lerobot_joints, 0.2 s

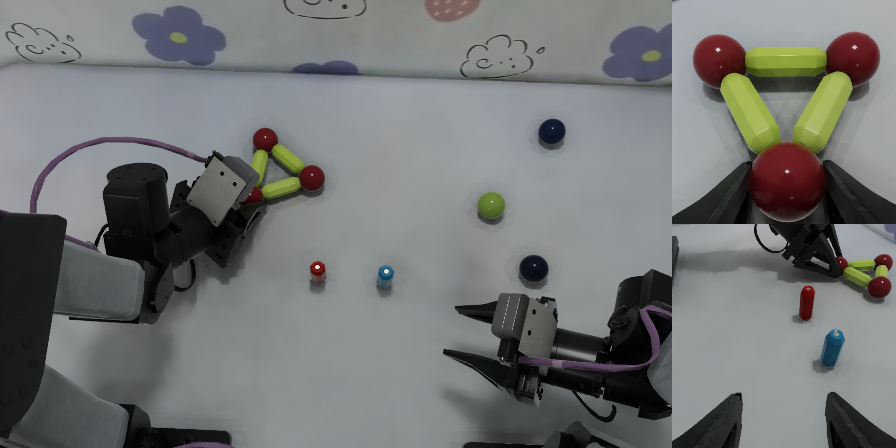R joints -22 72 18 -51 -68 -107, 145 -121 97, 26 89 -37, 96 -28 0, 43. L joints -1 101 18 40 29 25, 322 141 19, 64 -50 -59, -62 -78 -1, 35. Camera 48 1 721, 33 3 -94, 4 -100 -2
{"right_j1.pos": -22.4, "right_j2.pos": 71.9, "right_j3.pos": 17.7, "right_j4.pos": -51.1, "right_j5.pos": -67.6, "right_j6.pos": -106.7, "right_grip.pos": 48, "left_j1.pos": -1.0, "left_j2.pos": 100.9, "left_j3.pos": 18.1, "left_j4.pos": 40.4, "left_j5.pos": 29.4, "left_j6.pos": 24.5, "left_grip.pos": 39}

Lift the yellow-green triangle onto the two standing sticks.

{"right_j1.pos": -22.4, "right_j2.pos": 71.9, "right_j3.pos": 17.7, "right_j4.pos": -51.1, "right_j5.pos": -67.6, "right_j6.pos": -106.7, "right_grip.pos": 49, "left_j1.pos": -1.0, "left_j2.pos": 100.9, "left_j3.pos": 18.2, "left_j4.pos": 40.2, "left_j5.pos": 29.4, "left_j6.pos": 24.5, "left_grip.pos": 0}
